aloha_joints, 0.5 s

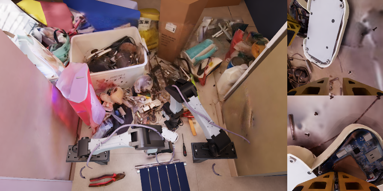R joints 33 165 63 9 -4 4, 217 -157 55, -9 2 -100, 48 -88 -6, 2. L joints -85 163 68 28 -25 26, 110 -77 101, 46 -31 -83, -83 19 -53, 12. Camera -145 20 1258, 46 1 -89, -2 -100 -2
[-1.476, 2.846, 1.180, 0.482, -0.433, 0.462, 0.13, 0.568, 2.881, 1.091, 0.156, -0.064, 0.062, 0.02]

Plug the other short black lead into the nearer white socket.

[-1.476, 2.846, 1.180, 0.482, -0.433, 0.462, 0.13, 0.492, 2.907, 1.189, -0.001, -0.179, 0.054, 0.00]
